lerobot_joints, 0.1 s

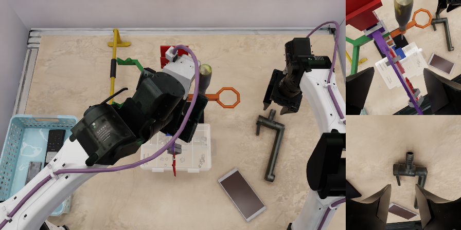R joints 0 115 98 -60 -1 20, 403 -292 98, 20 1 -98, -33 -94 -8, 46. L joints -52 95 116 -62 -16 -14, 286 8 343, 65 -39 -65, -51 -86 1, 88. Camera -7 1 983, 40 2 -92, 0 -100 -2
{"right_j1.pos": 0.3, "right_j2.pos": 115.2, "right_j3.pos": 97.5, "right_j4.pos": -60.2, "right_j5.pos": -0.6, "right_j6.pos": 19.6, "right_grip.pos": 52, "left_j1.pos": -51.5, "left_j2.pos": 95.4, "left_j3.pos": 115.8, "left_j4.pos": -62.3, "left_j5.pos": -15.9, "left_j6.pos": -13.8, "left_grip.pos": 100}

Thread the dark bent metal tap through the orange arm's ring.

{"right_j1.pos": 0.2, "right_j2.pos": 119.1, "right_j3.pos": 100.3, "right_j4.pos": -61.3, "right_j5.pos": 3.6, "right_j6.pos": 21.9, "right_grip.pos": 52, "left_j1.pos": -51.5, "left_j2.pos": 95.4, "left_j3.pos": 115.8, "left_j4.pos": -62.3, "left_j5.pos": -15.9, "left_j6.pos": -13.8, "left_grip.pos": 100}
